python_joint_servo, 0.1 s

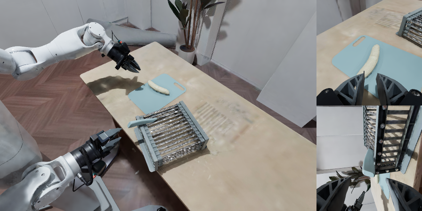R joints -144 -67 68 -130 97 -22 10, 284 -104 130, 97 15 -19, -19 5 -98, 55. L joints 64 -57 -75 -79 -4 32 -58, 553 175 115, 47 -62 -62, -79 -61 0, 17. Camera 216 -444 679, 38 50 -78, 79 -61 0
right.servo_j([-2.517, -1.165, 1.189, -2.272, 1.696, -0.389, 0.168])
right.gripper.move(0.055)
left.servo_j([1.117, -0.992, -1.306, -1.379, -0.075, 0.556, -1.007])
left.gripper.move(0.017)

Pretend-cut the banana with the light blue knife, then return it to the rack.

finish()
